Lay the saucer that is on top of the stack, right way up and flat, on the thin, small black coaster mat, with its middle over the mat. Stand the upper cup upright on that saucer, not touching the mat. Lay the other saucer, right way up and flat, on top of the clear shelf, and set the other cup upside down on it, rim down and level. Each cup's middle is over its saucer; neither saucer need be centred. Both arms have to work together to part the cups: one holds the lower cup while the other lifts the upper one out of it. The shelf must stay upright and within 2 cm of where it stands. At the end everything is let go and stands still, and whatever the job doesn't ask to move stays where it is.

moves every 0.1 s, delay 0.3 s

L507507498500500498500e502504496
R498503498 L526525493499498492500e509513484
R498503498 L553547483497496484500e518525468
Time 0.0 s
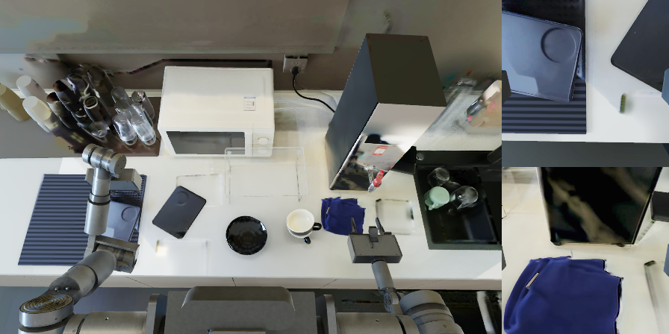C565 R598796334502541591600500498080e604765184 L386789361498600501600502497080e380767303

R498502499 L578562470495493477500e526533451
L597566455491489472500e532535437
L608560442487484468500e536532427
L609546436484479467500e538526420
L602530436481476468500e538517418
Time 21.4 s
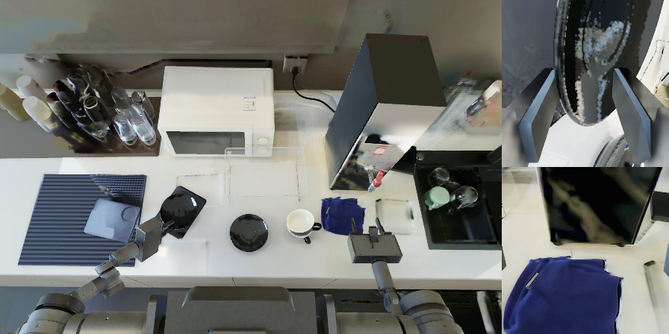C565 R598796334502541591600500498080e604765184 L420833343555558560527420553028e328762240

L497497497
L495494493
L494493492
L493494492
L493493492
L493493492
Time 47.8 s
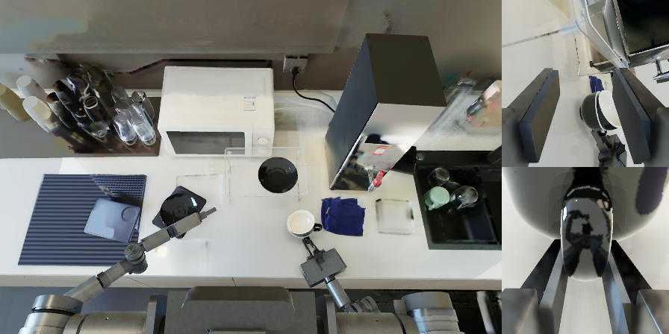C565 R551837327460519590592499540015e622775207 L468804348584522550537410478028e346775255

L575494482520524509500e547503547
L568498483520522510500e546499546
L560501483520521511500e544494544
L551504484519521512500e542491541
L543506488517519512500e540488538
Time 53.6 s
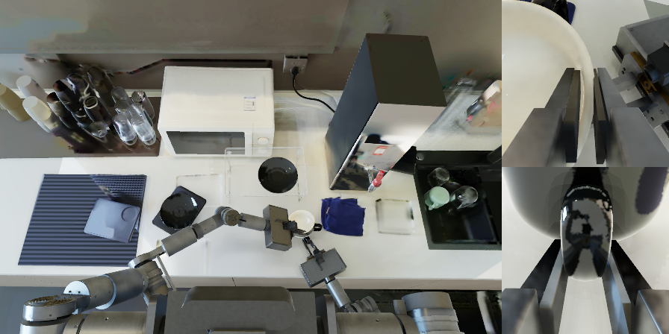C565 R551837327460519590592500540015e622775207 L548819328586550493503480402006e413773294

L499492501
L499489501
L499489501
L499488502
L498487503
L497486504
L497486503
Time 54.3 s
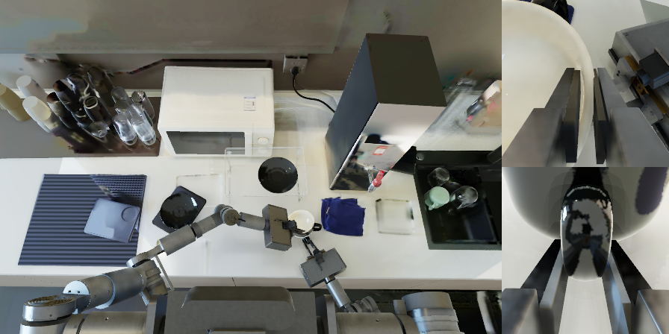C565 R551837327460519590591499540015e622775207 L547816327586550492504479402006e411773295

L498491502
L498491503
L497488503
L498490503
L499496501
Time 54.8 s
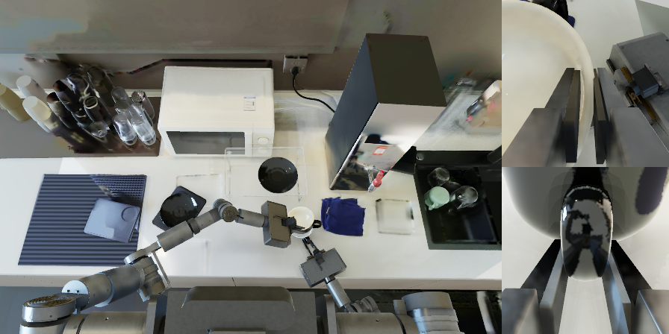C565 R551837327460519590591499540015e622775207 L546810329586550492504479402006e409772298

Le502502497
Le503502496
hold
hold
hold
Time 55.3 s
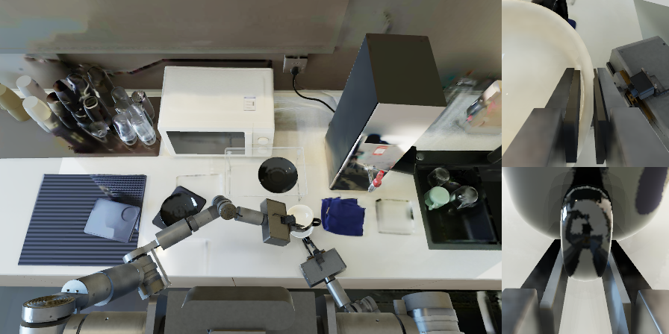C565 R551837327460519590591499540015e622775207 L545807330586551492504480402006e409771299

hold
L497499500e498502498
L487498501500499499495e489506493
L473497501499497498495e477512485
L459497499498496498495e466516477
L447497499499494498495e458518471
L438495497500493499495e451517466
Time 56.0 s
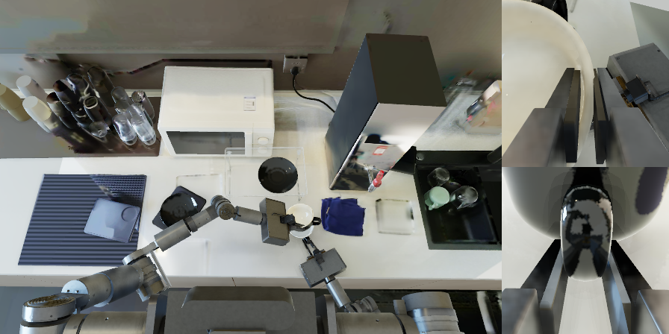C565 R551837327460519590591499540015e622775207 L543804330587548493504479402005e406773296

L432494494501494501495e449513463
L430493491502494502495e449509462
L433491489502494502495e450505462
L439491486503496502495e455501465
L448491486503497503495e462498470
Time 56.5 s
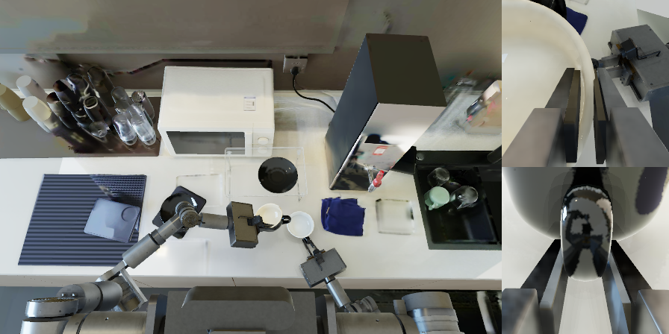C565 R551837327460519590591499540015e622775207 L514800329588547502513479403005e384781282

L461492488502497503495e472497478
L477495493e483497487
L491499497e493499495
L498501499
hold
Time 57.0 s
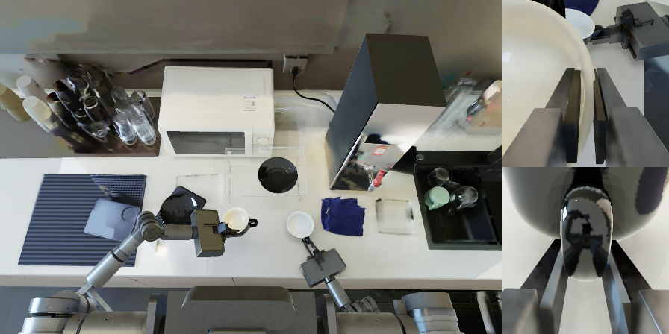C565 R551837327460519590591499540015e622775207 L487796324586550510521484403005e364781268

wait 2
L485510508502499503495e490497499
L447534526505496511495e468487497
L403554544507494519495e444475494
L375555551509493523495e434465493
L376541547509493522495e440462493
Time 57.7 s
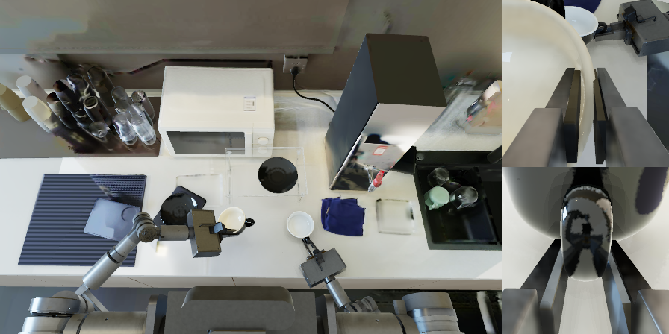C565 R551837327460519590591499540015e622775207 L481798326584552513522488403005e359779266

L412523531506496516495e460471496
L461509513502498507495e483487499
L491502502
L499500500
hold
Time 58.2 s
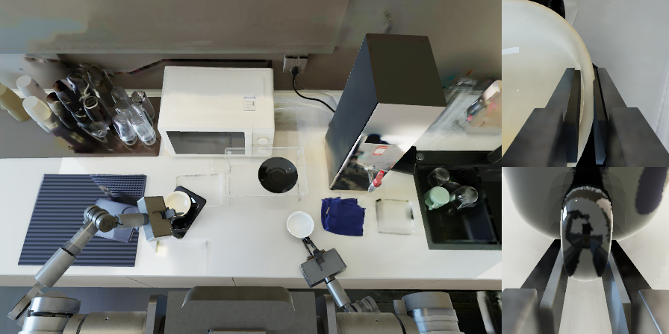C565 R551837327460519590591499540015e622775207 L431818348562573529532510406005e335765265

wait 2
L500504499
L500507499
L500508500499500501495
L501507500
L501505500
L500505500
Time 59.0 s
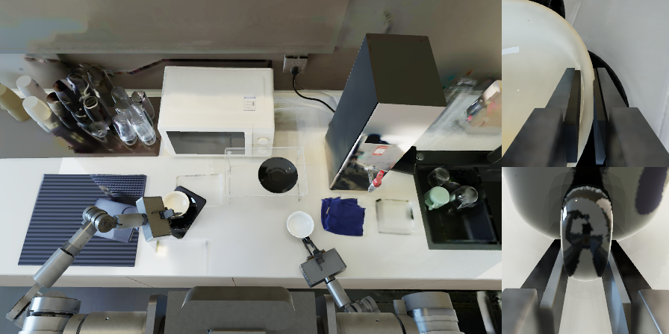C565 R551837327460519590591499540015e622775207 L431819348562573529532511406005e334765264

L500506500499499500495
L501503500
L501503500
L500503500
L500503500
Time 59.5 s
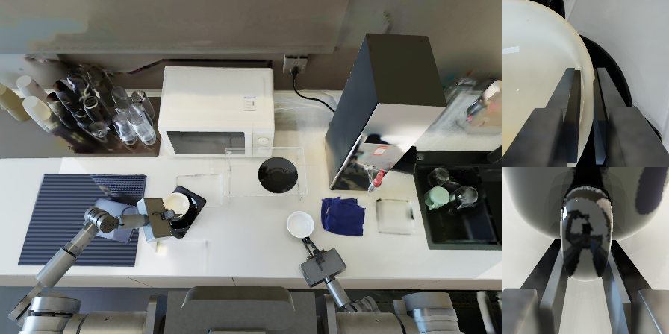C565 R551837327460519590591499540015e622775207 L430823348560574528533509406005e335766264

L500503500
L500504500
L500503500
L501502500
L501502500
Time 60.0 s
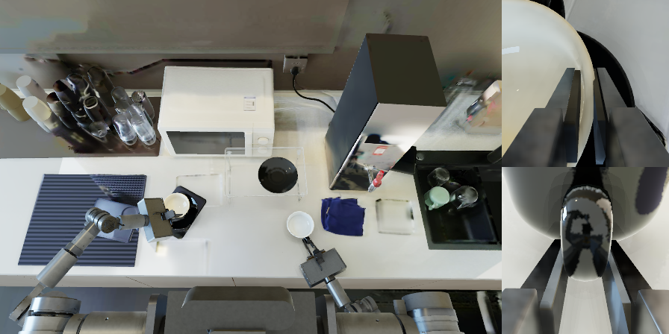C565 R551837327460519590591499540015e622775207 L430824348560574529533509406005e335766264

L500502500
L500502500
L500503500
L500503500
L500502500
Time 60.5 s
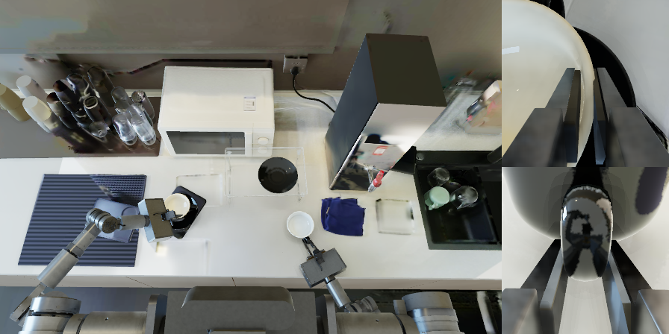C565 R551837327460519590591499540015e622775207 L430825348560574529533509406005e336767264

L501502500
L500503500
L500502500
hold
hold
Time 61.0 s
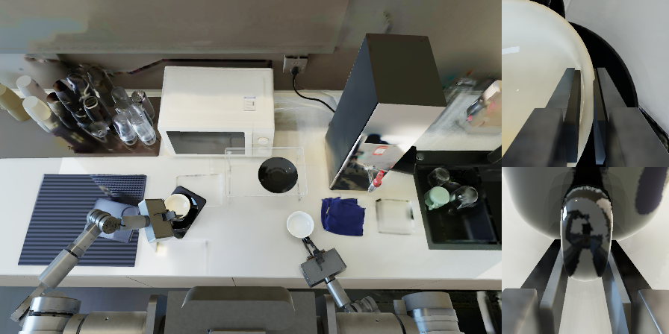C565 R551837327460519590591499540015e622775207 L430826348560574529533509406005e336767264

hold
hold
L500501500500500500517
L500501500500500500517
L500500500500500500508
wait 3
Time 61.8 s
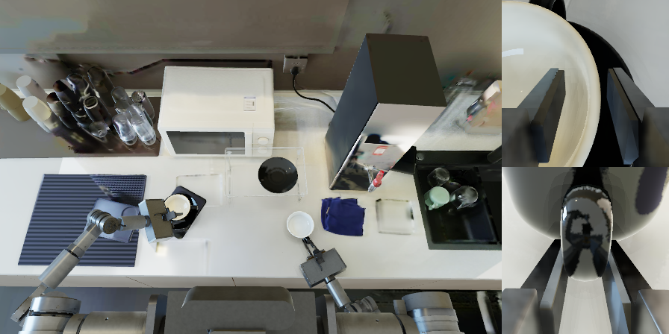C565 R551837327460519590591499540015e622775207 L430827349560574529533509406022e336767263

L499494499
L498489498
L497487499
L496487499
L496486499500500500540
L495486498500500500540
L494487498500500500538
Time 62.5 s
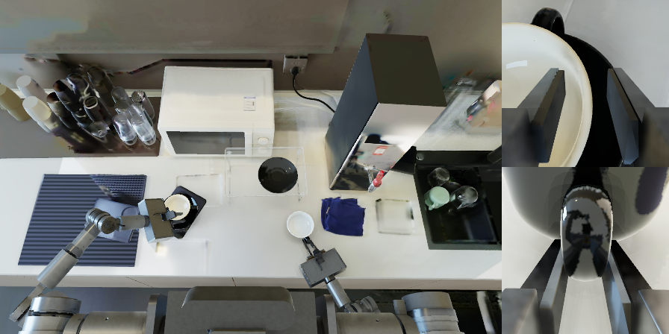C565 R551837327460519590591499540015e622775207 L431823348561574528533509406022e335766263

L493488498500500500518
L494491498501500501505
L494491497
L493490496
L494492498
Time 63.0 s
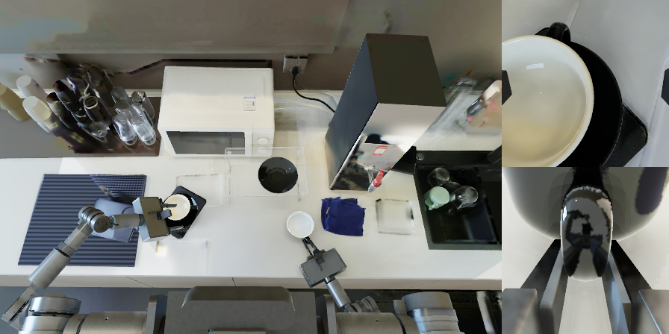C565 R551837327460519590591499540015e622775207 L428816347561574528533509406080e332763263

L494492497
L493489496
L493492497
L496497499
hold
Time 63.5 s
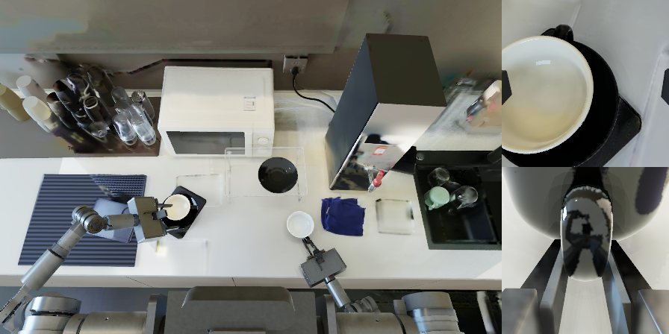C565 R551837327460519590591499540015e622775207 L425811345561574529533510406080e329761262

hold
hold
R500495500
R500489500
R500487500
R501487500
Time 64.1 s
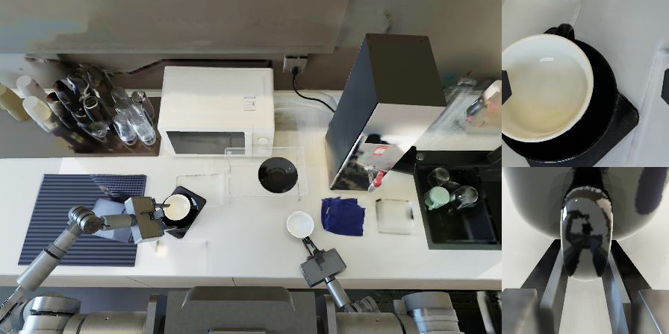C565 R550837327460519590591500540015e622775207 L424809345561574529533510406080e327759262

R501486499
R501485500
R500489500
R500489500
R500487499
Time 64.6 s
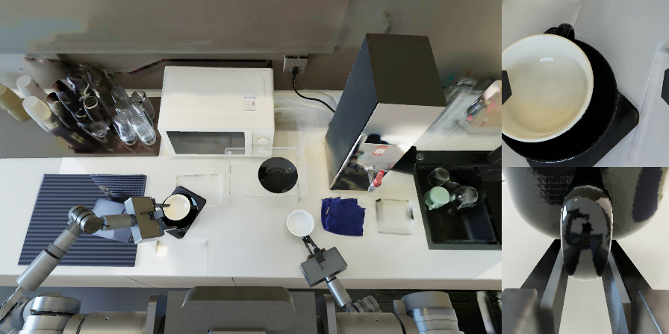C565 R550831327460520590591500541015e624773205 L424809345561574529533510406080e327759262

R500489499
R501495500
hold
hold
hold
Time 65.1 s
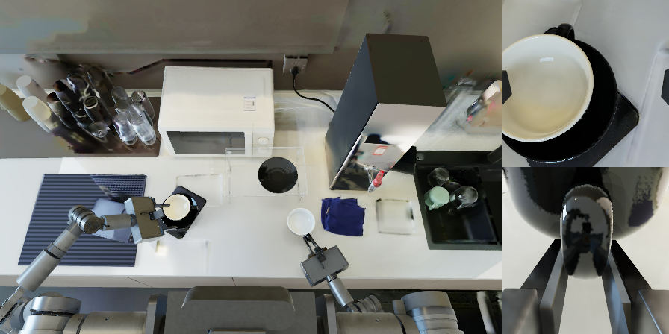C565 R550825327460520590591500541015e625771202 L424809345561574529533510406080e327759262

hold
R499498500500501502490e498501499
R496492503500502507490e496502500
R492486505500502513490e496503503
R488479507499502518490e495505505
R486474509499502523490e493506506
R485468510499502527490e492507507
R485466510499502530490e491507508
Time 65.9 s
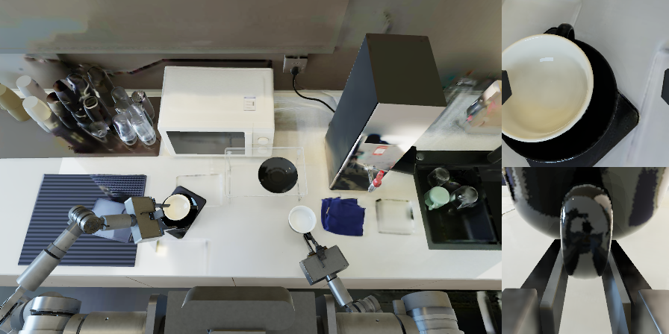C565 R549821328461514591592513538015e624772203 L424809345561574529533510406080e327759262

R485464509499501531490e491507509
R486464507498499531490e491507509
R488464506499498530490e492507508
R489467505500498528490e491507509
R491471504499497525490e492506508
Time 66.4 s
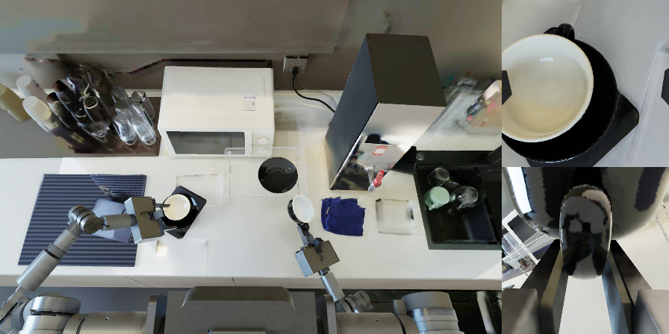C565 R542804333461494592572560534015e620775206 L424809345561574529533510406080e327759262

R493476503499497521490e494504506
R495482502500498515490e495503505
R496489501500498509490e497502503
R499496500500499503490e499501501
hold
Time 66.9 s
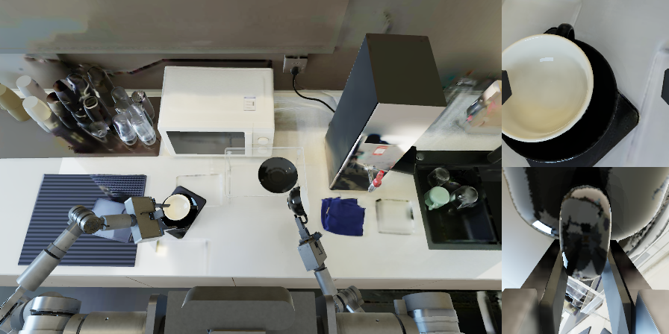C565 R537788335464477590536586536015e616778210 L424809345561574529533510406080e327759262

hold
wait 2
R499499501500500502490e498501501
R498498505498500508490e496503505
R497496510495499515490e494505509
R496494514493497522490e492507513
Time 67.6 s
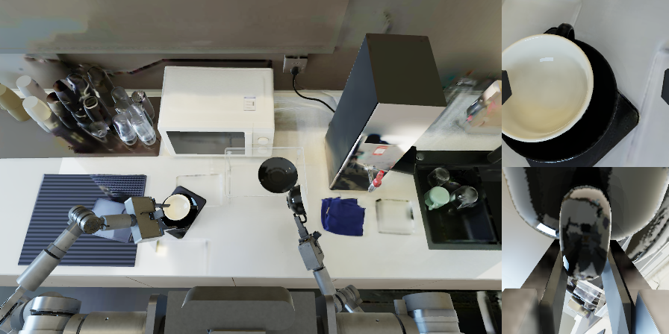C565 R537787335464475590530588536015e615779211 L424809345561574529533510406080e327759262

R495493518491497528490e489508518
R494494522490497533490e487510522
R491493524490496536490e485510526
R490494526489495538490e484510528
R490496526489494540490e484509529
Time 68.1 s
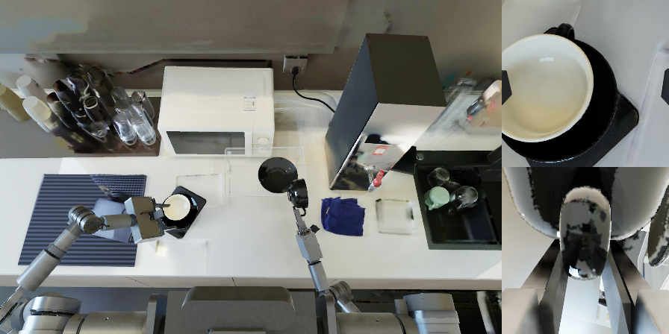C565 R536784342472473592492596526015e612782217 L424809345561574529533510406080e327759262

R489498527490495540490e483508530
R488499527490495539490e483507531
R487500526490495537490e484505530
R487502524491496534490e485504529
R487502521492496531490e486502527
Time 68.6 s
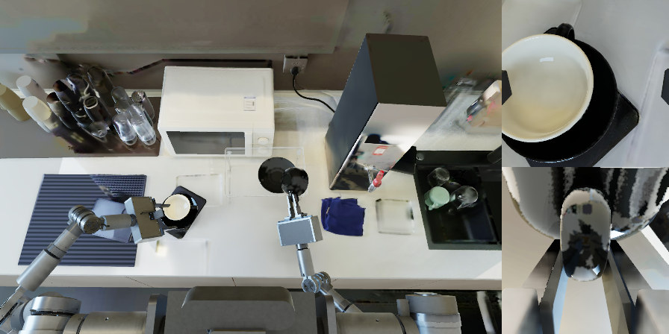C565 R533784355485475596425566505015e604786231 L424809345561574529533510406080e327759262

R487502519493497526490e488501523
R490502515495498521490e490501519
R491501511497498516490e493500514
R495500507498499509490e496500508
R498499503e499500503
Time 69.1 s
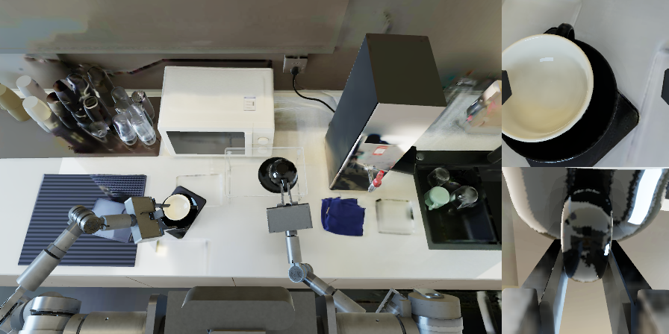C565 R528786366492482598401513494015e598788244 L424809345561574529533510406080e327759262

hold
hold
hold
hold
R499503500
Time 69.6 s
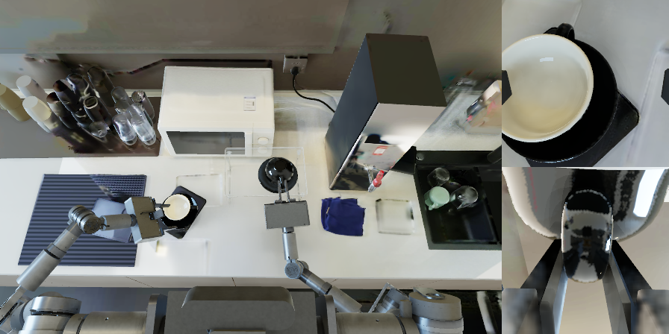C565 R526786369493484598400501493015e596788248 L424809345561574529533510406080e327759262

R499506501499500499490
R499507501
R499506501
R499503500e494501491
R500502500e494501490
R502506500
R500506501
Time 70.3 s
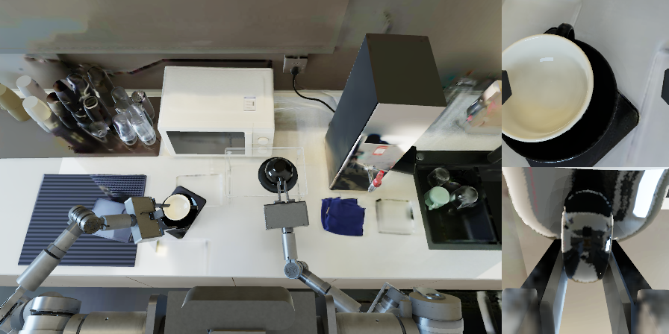C565 R525788369492484598400502493015e595788248 L424809345561574529533510406080e327759262

R500505501
R500503500
R500503500499500500490e497500494
R499503500e496500493
R501503500
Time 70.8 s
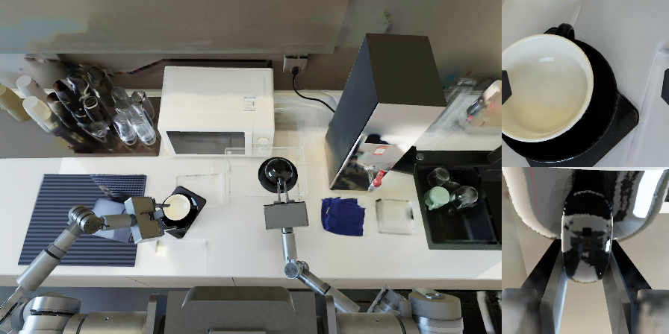C565 R526791369493484599400501493015e594788246 L424809345561574529533510406080e327759262

R500503500
R500503500
R500503500
R500503500
R500503500
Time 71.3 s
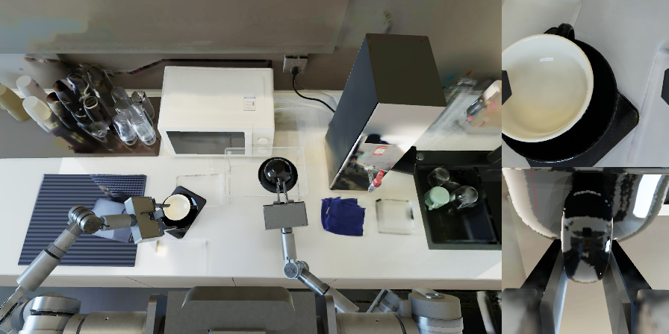C565 R525792370493485599400501493015e593788245 L424809345561574529533510406080e327759262

R500503500
R500503500
R500503500
Re498500496
Re498500495
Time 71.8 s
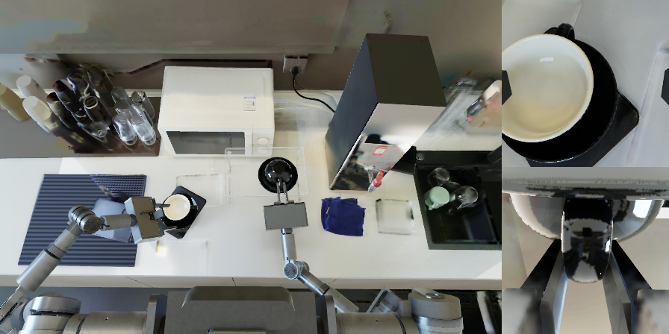C565 R526793369493485599400501493015e592788245 L424809345561574529533510406080e327759262

hold
hold
hold
hold
R500500500500500500520
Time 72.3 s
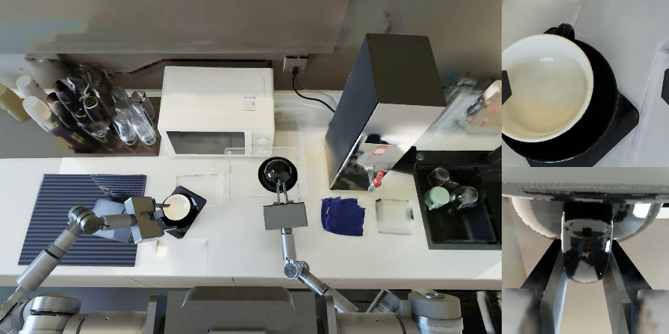C565 R525793370493484599400501493015e592788245 L424809345561574529533510406080e327759262

R500500500500500500520
R500500500500500500510
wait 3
R500497495
R501493491
R502491490
R502491489
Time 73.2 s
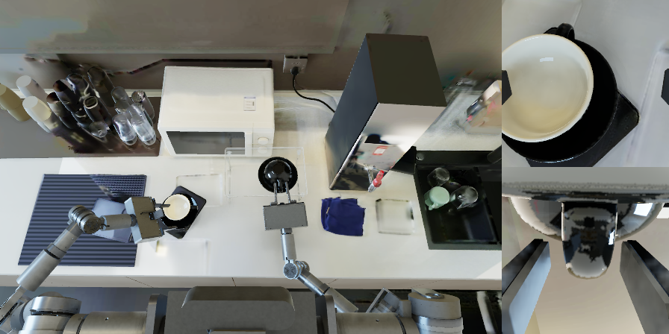C565 R525793369493484599400501493035e592788244 L424809345561574529533510406080e327759262

R501492489500500500540
R501492489500500500540
R502491489500500500527
R502491489500500500506
R501494492
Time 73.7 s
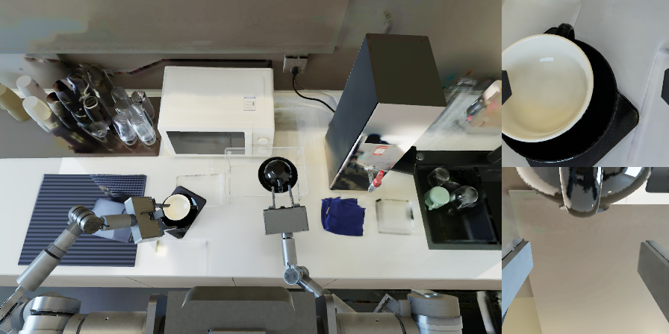C565 R525788364493484598400501493064e593788239 L424809345561574529533510406080e327759262

R501494492
R501492490
R501493491
R501497496
hold
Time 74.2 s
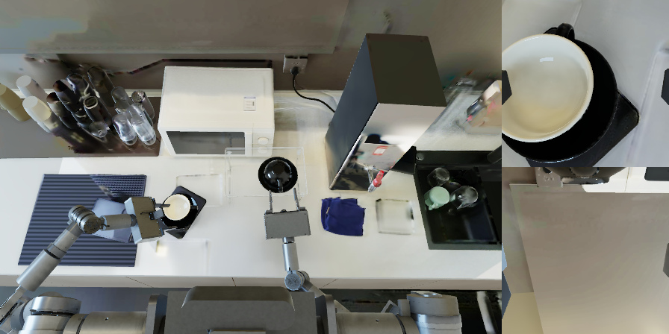C565 R526784359493484598400501493079e594788235 L424809345561574529533510406080e327759262

hold
hold
hold
hold
hold
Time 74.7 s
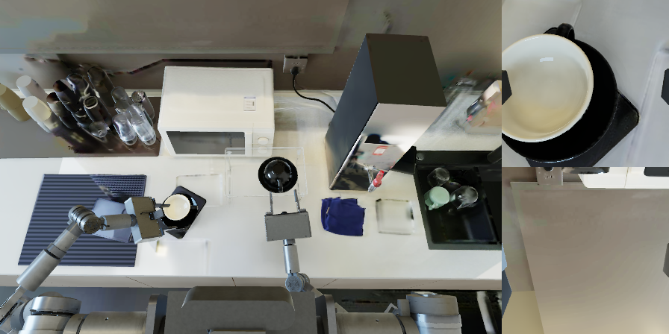C565 R526782357493484598400501493079e594788233 L424809345561574529533510406080e327759262

hold
hold
hold
hold
hold
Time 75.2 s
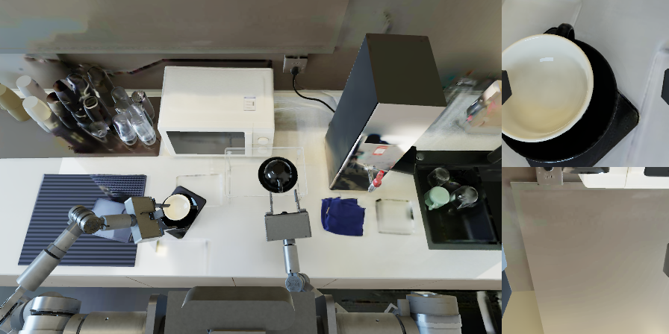C565 R526782357493484598400501493079e594788233 L424809345561574529533510406080e327759262

hold
hold
